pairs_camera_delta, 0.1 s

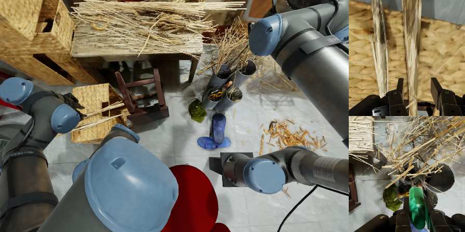R 323 -313 590, -1 -2 100, 100 0 1, 20. L -439 -19 698, -4 17 99, -35 -93 14, 37. Camera 1183, 1 -24 -97

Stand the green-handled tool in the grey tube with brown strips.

R: position x=+0 y=+5 z=+15 rotation rx=-0.1 ry=+0.0 rz=+0.1 grip=-20 | L: position x=+0 y=+0 z=+0 grip=-1
